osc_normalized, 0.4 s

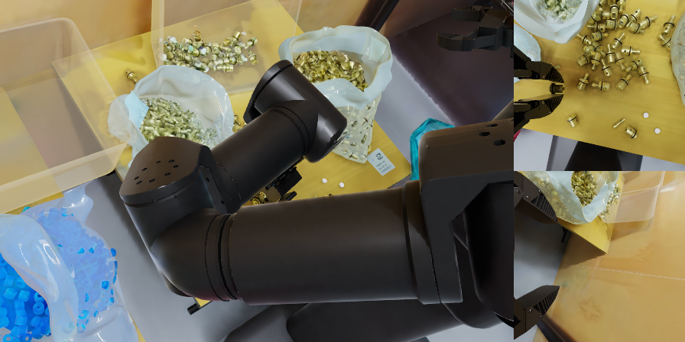R 376 -450 192, 77 29 -56, 36 -93 1, 94. L 253 107 53, 1 -8 -100, -98 -18 0, 18. Camera 51 522 884, 26 -46 -85, -56 -79 25

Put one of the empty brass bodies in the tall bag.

[0.000, 0.000, 0.000, 0.000, 0.000, 0.000, -1.00, 0.196, -0.270, 0.221, -0.096, -0.037, 0.159, 0.90]
